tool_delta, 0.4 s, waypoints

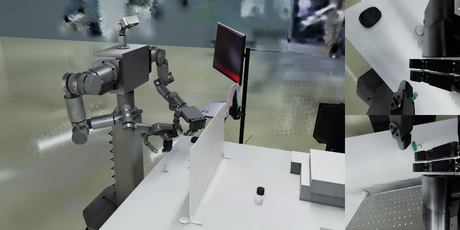R -65 854 1743, 15 89 -43, -98 9 -15, 34, tips -108 -49 144, -115 -84 142, -93 -102 143, -51 -80 43, -35 -101 42. L 76 844 1973, -27 96 10, 91 29 -29, 21, tips -108 63 136, -102 80 134, -81 99 137, -46 83 42, -29 104 40. Camera 1015, 0 34 94, 100 0 0

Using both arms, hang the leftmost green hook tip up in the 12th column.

R395472558497499498498t500500500i500500500r500500499l500500499 L500500500500500500497t500500500m500500500r500500499l500500500
